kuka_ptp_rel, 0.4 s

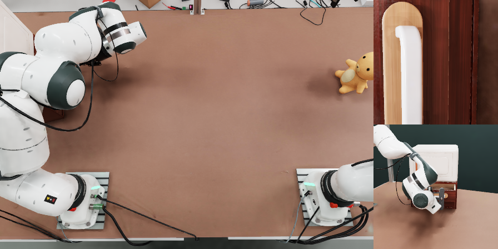R joints -21 40 1 -95 52 83 -54, 555 43 156, -22 91 -34, 9 -33 -94, 16. Camera -33 -472 1029, 31 2 -95, 0 -100 -2

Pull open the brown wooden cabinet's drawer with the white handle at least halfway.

PTP_REL {A1 -0.41, A2 0.33, A3 -0.27, A4 1.06, A5 -0.28, A6 -0.89, A7 0.69}
GRIP(57.0)
